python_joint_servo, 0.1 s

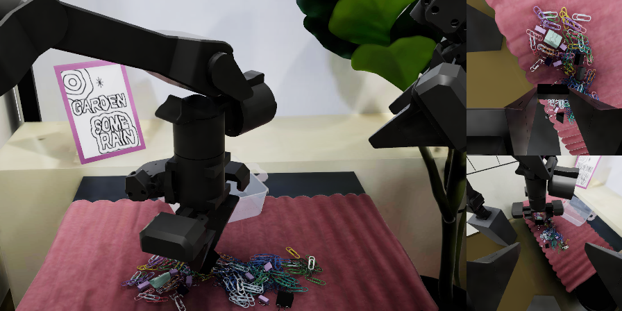R joints -8 45 67 -64 -7 -6, 136 -138 272, 42 61 -67, 82 -57 0, 86. L joints -1 107 84 -68 0 -112, 217 43 69, -1 1 -100, 88 -48 -2, 34. Camera -287 76 462, 88 -12 -45, -14 -99 0
right.servo_j([-0.137, 0.794, 1.167, -1.112, -0.130, -0.111])
right.gripper.move(0.086)
left.servo_j([-0.023, 1.867, 1.463, -1.179, 0.005, -1.947])
left.gripper.move(0.034)

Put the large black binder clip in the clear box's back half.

left.servo_j([-0.013, 1.888, 1.500, -1.192, -0.005, -1.920])
left.gripper.move(0.024)
